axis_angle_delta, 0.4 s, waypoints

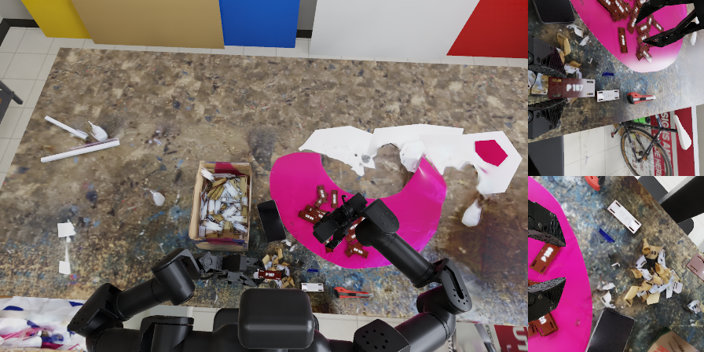R 363 -180 108, -18 21 -96, 74 67 1, 43. L 226 30 132, 0 -73 -68, -100 2 -2, 28. Camera 75 15 1280, 41 2 -91, 5 -100 0

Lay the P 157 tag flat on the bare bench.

right position: 2.4 -3.0 -3.5; rotation: -0.08 -0.13 0.99 36.6; gripper: 4.4
left position: -2.6 10.5 -1.8; rotation: -0.45 0.05 0.89 9.6; gripper: 1.4
